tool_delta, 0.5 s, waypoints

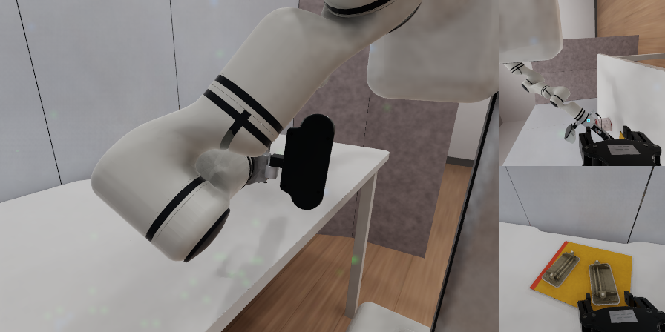R -71 233 840, -67 71 21, 30 0 95, 60. L 34 120 500, 27 8 96, -10 99 -5, 61. Camera 287, 0 32 95, 100 0 0

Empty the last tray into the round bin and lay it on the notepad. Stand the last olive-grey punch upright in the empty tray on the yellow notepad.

R522505445500500500502 L500500500499501501501
